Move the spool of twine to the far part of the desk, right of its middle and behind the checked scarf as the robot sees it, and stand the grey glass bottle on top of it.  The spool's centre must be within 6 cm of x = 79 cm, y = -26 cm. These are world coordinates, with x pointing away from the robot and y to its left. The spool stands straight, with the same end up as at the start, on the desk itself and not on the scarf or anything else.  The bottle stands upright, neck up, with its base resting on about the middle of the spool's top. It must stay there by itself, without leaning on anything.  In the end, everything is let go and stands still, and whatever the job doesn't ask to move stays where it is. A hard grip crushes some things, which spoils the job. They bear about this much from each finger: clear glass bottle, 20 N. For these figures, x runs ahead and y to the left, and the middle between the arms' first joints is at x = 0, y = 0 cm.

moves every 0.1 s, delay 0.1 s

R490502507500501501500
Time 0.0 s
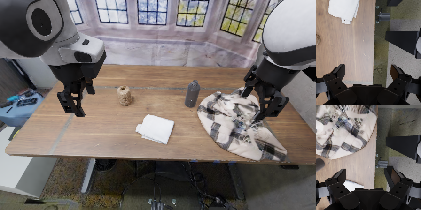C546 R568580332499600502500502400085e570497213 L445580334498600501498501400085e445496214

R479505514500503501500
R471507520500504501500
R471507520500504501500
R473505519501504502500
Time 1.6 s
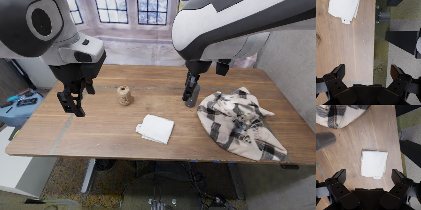C546 R524589360488599508471504404085e565488248 L445580334498600501498501400085e445496214

R471506519501506503500
R472506519501506503500
R472506519500506502500
R472506519500507502500
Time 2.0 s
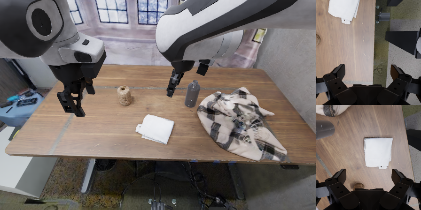C546 R512592368485598510462504408085e563489258 L445580334498600501498501400085e445496214

R472506520501507502500
R473507520502506502500
R472507519501506502500
R472507520501506503500
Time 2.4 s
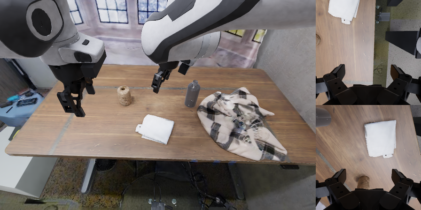C546 R500594375482598513453503412085e560491268 L445580334498600501498501400085e445496214

R473506521501505503500
R473506520501505502500
R471506519500506502500
R471506519501506502500
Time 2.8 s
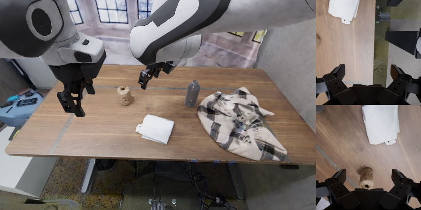C546 R486597384479597516444501417085e557495280 L445580334498600501498501400085e445496214

R473507520501505502500
R473508520501505501500
R473508520501505501500
R473509520501504501500
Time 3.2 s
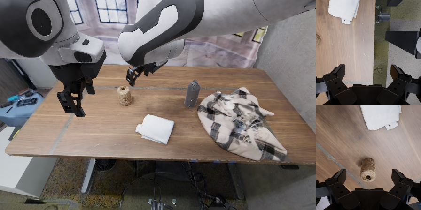C546 R475600392478596518438501421085e553501289 L445580334498600501498501400085e445496214

R474511520501504502500
R475514520501504501500
R476516519501504501500
R485509512
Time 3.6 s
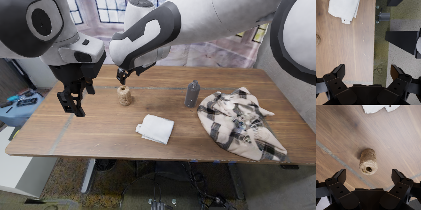C546 R465605398476595520434500425085e548507297 L445580334498600501498501400085e445496214

R490509510
R492511509
R487516509
R491511507
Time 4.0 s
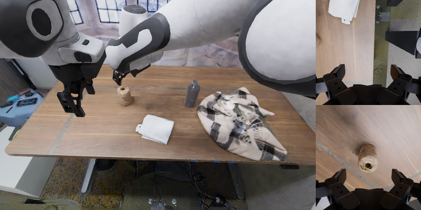C546 R460610402476595521433500425085e545512301 L445580334498600501498501400085e445496214

R497506506
R499506504
R497510503
R496510504
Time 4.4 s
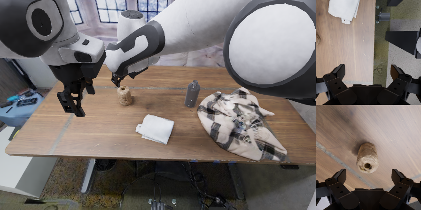C546 R458613403476595521433500425085e543515303 L445580334498600501498501400085e445496214

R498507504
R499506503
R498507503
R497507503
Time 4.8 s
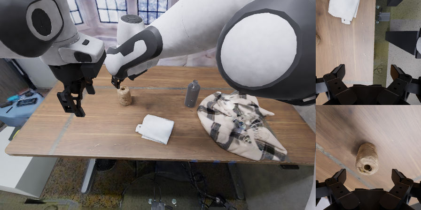C546 R457616404476595521433500425085e541517305 L445580334498600501498501400085e445496214

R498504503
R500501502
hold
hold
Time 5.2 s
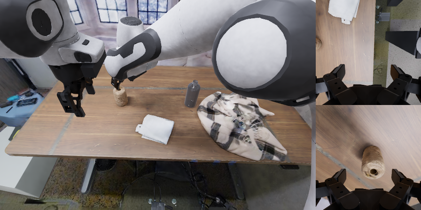C546 R457618404476595521433500425085e541518306 L445580334498600501498501400085e445496214

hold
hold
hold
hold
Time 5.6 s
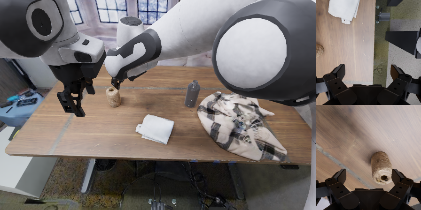C546 R457618405476595521433500426085e541519306 L445580334498600501498501400085e445496214

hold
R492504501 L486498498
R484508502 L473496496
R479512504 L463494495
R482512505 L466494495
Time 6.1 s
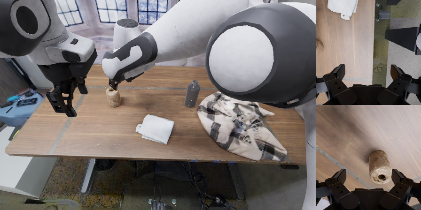C546 R453620405476595521433500425085e539521307 L438579333498600501499501400085e445497213

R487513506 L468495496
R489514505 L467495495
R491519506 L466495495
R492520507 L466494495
